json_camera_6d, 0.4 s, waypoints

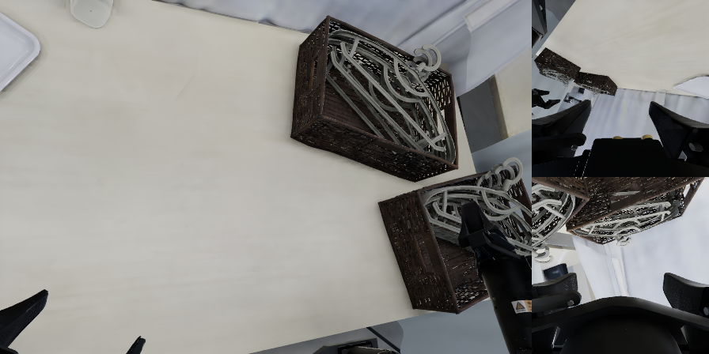R 342 77 605, 6 -71 70, -69 -54 -49, 99. L -175 148 376, 20 -39 90, -89 -45 0, 99. Camera 684, 45 -27 -85
{"right": {"position": [0.342, 0.077, 0.605], "rotation": [-0.724, 0.449, 0.524, -0.687, -0.539, -0.488], "gripper": 0.099}, "left": {"position": [-0.175, 0.148, 0.376], "rotation": [-0.406, 0.800, 0.441, -0.892, -0.451, -0.003], "gripper": 0.099}}

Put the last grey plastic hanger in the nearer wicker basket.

{"right": {"position": [0.330, 0.082, 0.600], "rotation": [-0.649, 0.449, 0.614, -0.758, -0.449, -0.474], "gripper": 0.100}, "left": {"position": [-0.175, 0.148, 0.376], "rotation": [-0.403, 0.801, 0.443, -0.894, -0.449, -0.002], "gripper": 0.100}}
